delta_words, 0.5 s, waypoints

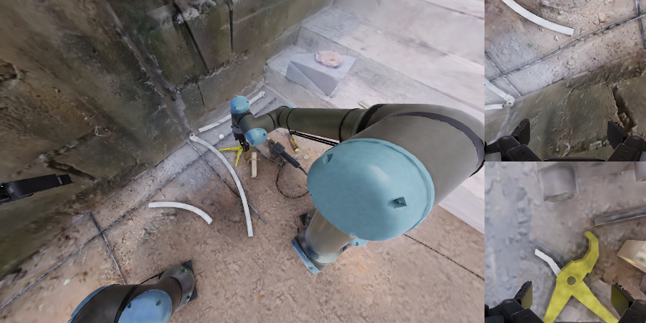R -9 702 405, 0 100 0, 49 0 -87, 87. L -454 312 74, -16 87 47, -95 0 -31, 87. Camera 753, 0 92 39, 100 0 0

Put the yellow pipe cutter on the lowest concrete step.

R right 2 down 32
